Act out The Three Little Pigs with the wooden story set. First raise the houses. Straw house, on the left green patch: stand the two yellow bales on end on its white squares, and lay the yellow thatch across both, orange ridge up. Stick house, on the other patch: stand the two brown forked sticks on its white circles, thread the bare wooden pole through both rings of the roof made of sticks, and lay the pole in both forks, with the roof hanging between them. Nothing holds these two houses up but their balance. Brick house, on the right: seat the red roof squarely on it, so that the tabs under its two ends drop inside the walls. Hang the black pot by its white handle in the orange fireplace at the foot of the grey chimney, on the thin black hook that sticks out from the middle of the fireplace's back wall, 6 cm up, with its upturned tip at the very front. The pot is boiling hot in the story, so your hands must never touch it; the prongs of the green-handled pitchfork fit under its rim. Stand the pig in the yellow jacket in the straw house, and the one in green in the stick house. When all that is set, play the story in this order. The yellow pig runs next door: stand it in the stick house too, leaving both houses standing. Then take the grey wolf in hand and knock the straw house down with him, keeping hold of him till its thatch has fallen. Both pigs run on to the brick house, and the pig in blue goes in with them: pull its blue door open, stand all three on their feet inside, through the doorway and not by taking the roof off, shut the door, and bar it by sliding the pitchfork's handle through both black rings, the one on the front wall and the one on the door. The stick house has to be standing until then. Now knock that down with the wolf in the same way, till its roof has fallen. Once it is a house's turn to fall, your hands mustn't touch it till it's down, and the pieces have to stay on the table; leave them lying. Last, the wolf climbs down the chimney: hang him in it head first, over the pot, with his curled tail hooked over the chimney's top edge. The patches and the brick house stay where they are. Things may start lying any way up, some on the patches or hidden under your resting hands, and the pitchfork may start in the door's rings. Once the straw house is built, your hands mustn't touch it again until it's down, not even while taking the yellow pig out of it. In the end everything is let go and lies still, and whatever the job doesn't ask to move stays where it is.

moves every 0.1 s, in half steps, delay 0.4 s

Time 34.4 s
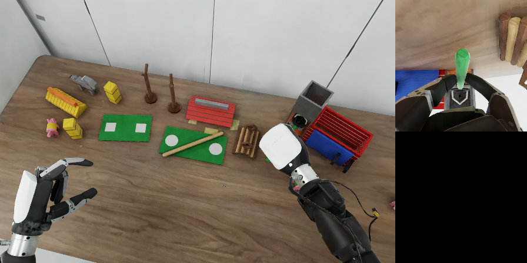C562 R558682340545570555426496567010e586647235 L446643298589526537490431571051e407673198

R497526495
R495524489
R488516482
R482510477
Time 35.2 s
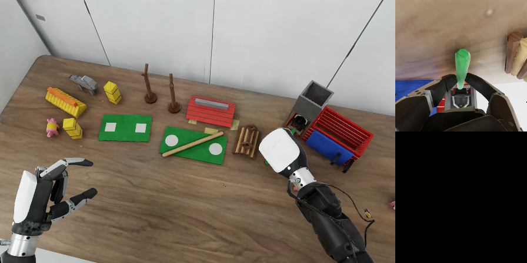C562 R556687339545570555426495567010e584650234 L446643298589526537490431571051e407673198

R485506473
R486506475
R488506476
R491506478
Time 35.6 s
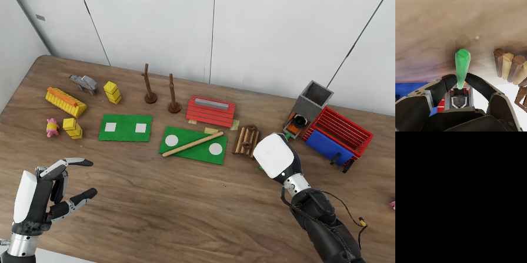C562 R552687335545570555426494567010e584651231 L446643298589526537490431571051e407673198

R494506481
R494506483
R494506483
R494506483
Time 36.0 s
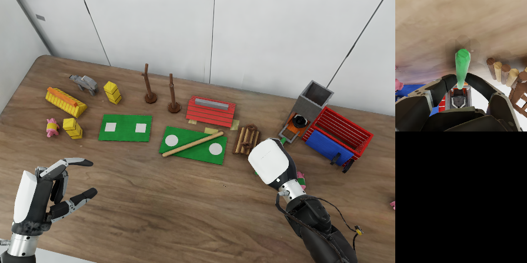C562 R549687332544570555426494567010e584653229 L446643298589526537490431571051e407673198

R497506486
R500506490
R503504493
R505504495
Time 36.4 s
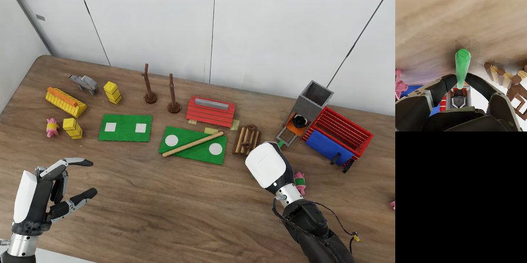C562 R547687329544570555426494567010e584653227 L446643298589526537490431571051e407673198

R505506495
R505506497
R505504497
hold
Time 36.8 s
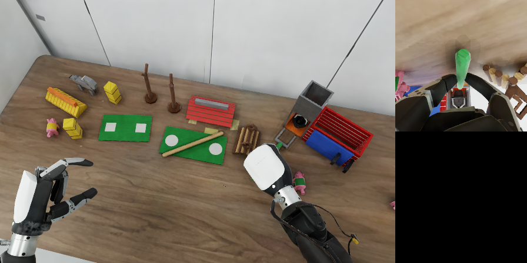C562 R547687329544571555426494567010e584654227 L446643298589526537490431571051e407673198

hold
hold
hold
hold
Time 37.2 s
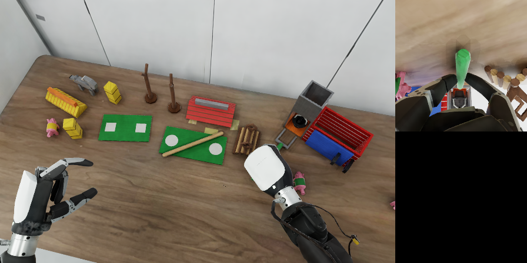C562 R548688328545571555426495567010e584654226 L446643298589526537490431571051e407673198

R494480493500498500495 L498500500
R489458486 L498502500
R490454474512496491495
R494462466521496483495
R503480444518504479495
R509492426514512480495
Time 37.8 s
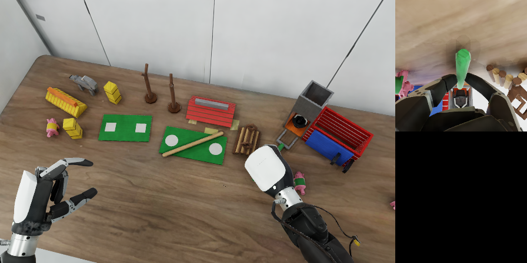C562 R547685327545571554426496567010e585653225 L446643298589526537490431571051e407673198

R506494431511510487495
R506500429506514492495
R513502425504520493495
R514504419503522495495
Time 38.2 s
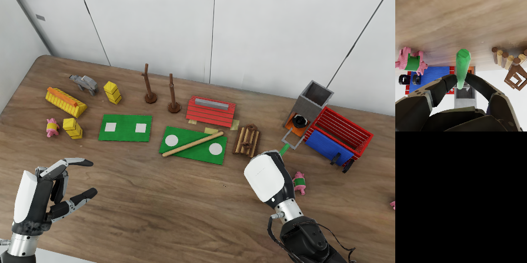C562 R549678319557554562428497569010e587654218 L446643298589526537490431571051e407673198

R503508444500512498495e476526442
R505512443497514505495e469528439
R514508435499522506495
R514510427500526508495
